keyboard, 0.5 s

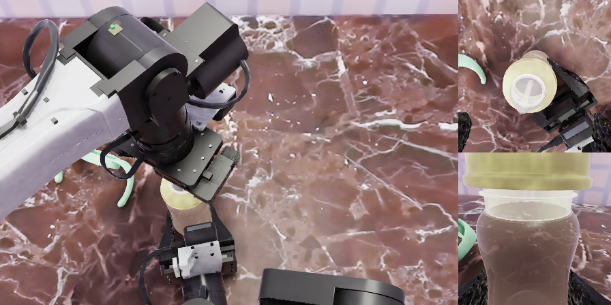R -73 715 242, -19 3 98, 98 1 19, 58. L -74 576 254, 3 100 7, 86 1 -51, 94. Camera 761, -2 90 43, 100 2 0

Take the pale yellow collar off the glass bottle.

R> a1 f2 w1 x10 L> a3 f9 s1 k1 j2
